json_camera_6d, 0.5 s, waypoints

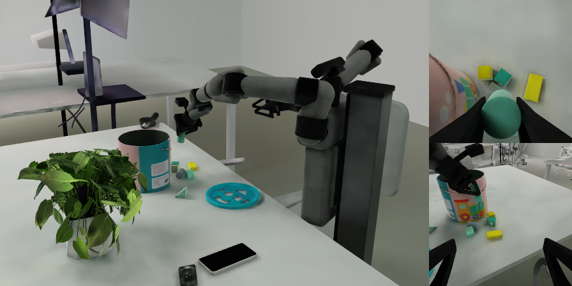R 173 -144 2119, -99 15 1, -4 -34 94, 88. L -132 -41 2057, -35 54 76, 88 -10 47, 29. Camera 845, 0 -94 -34
{"right": {"position": [0.173, -0.144, 2.119], "rotation": [-0.148, -0.929, -0.338, -0.038, -0.336, 0.941], "gripper": 0.088}, "left": {"position": [-0.132, -0.041, 2.057], "rotation": [-0.330, -0.834, 0.442, 0.876, -0.096, 0.473], "gripper": 0.029}}

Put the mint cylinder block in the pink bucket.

{"right": {"position": [0.173, -0.144, 2.119], "rotation": [-0.150, -0.929, -0.337, -0.039, -0.335, 0.941], "gripper": 0.089}, "left": {"position": [-0.227, -0.099, 2.002], "rotation": [-0.396, -0.883, 0.251, 0.806, -0.204, 0.555], "gripper": 0.018}}
